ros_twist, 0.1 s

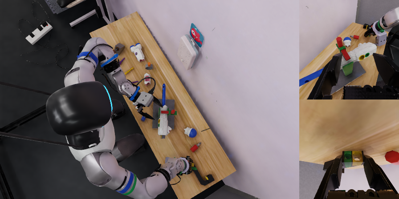R 324 -243 12, 51 -21 -84, 42 91 3, 36. L 237 20 162, 59 -70 -41, -76 -65 0, 60. Camera 148 -161 1067, 8 26 -96, 95 -30 0

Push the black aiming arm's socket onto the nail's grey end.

right_twist: {linear: {x: -0.007, y: 0.012, z: 0.011}, angular: {x: 0.01, y: 0.00, z: 0.04}}
right_gripper: {position: 0.000}
left_twist: {linear: {x: -0.011, y: 0.026, z: 0.007}, angular: {x: 0.05, y: 0.04, z: 0.04}}
left_gripper: {position: 0.060}
